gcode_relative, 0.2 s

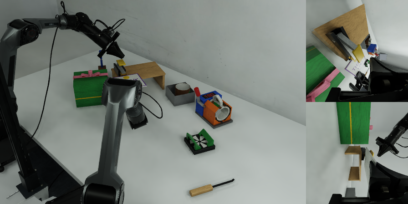R 401 91 108, 48 88 0, 0 0 100, 4. L 492 202 196, 44 -63 -64, 35 -54 77, 0. Camera -274 -748 738, 60 59 -54, 70 -71 -1

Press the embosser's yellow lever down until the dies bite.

T1 G91 G1 X-3.7 Y3.9 Z-0.5 A0.0 B0.0 C0.4 S0.0
